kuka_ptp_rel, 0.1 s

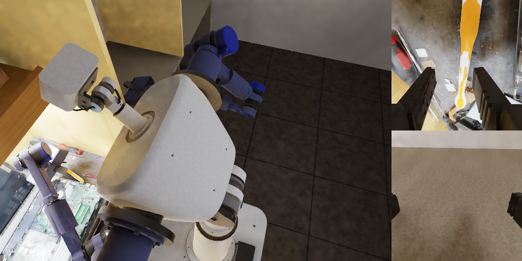R joints -88 73 110 -132 29 29 -5, 444 -441 65, 93 -2 -37, -1 -100 2, 82. L joints 10 118 -62 -64 -11 90 150, 515 -13 44, 16 -38 -91, 22 91 -34, 28. Camera -162 294 1058, 17 -53 -83, -95 -30 0

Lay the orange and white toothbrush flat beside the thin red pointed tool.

L: PTP_REL {A1 0.09, A2 0.06, A3 -0.08, A4 0.05, A5 0.09, A6 -0.09, A7 0.05}
L: GRIP(25.9)
